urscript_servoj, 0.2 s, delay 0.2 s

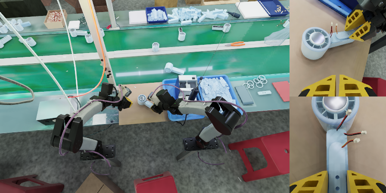R joints 44 88 38 0 -4 -5, 256 -50 55, 42 49 -77, 77 -64 1, 17. L joints -20 81 42 -16 45 20, 257 93 120, 14 -80 -58, -85 -40 35, 0. Camera -171 28 962, 48 -3 -88, -8 -100 -2
servoj([0.7652, 1.5273, 0.6560, -0.0060, -0.0668, -0.0875]) # right
rq_move(207) # right
servoj([-0.3464, 1.4157, 0.7334, -0.2843, 0.7868, 0.3526]) # left
rq_move(255) # left

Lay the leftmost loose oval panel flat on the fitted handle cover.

servoj([0.7646, 1.5293, 0.6563, 0.0020, -0.0657, -0.0880]) # right
rq_move(242) # right
